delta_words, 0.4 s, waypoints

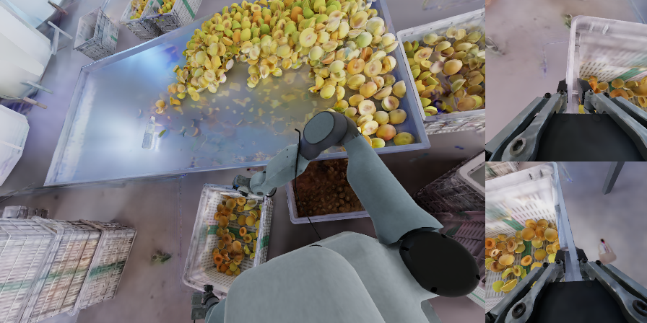R -394 994 186, -61 78 10, 27 10 96, 16. L -589 991 -307, -66 75 11, 9 -7 99, 16. Camera 1234, -34 89 31, 93 36 0

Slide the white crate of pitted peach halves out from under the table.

R left 6 up 19 near 18 cw 1 tipleft 1 close 16 L left 5 up 9 away 6 tipaway 0 close 16
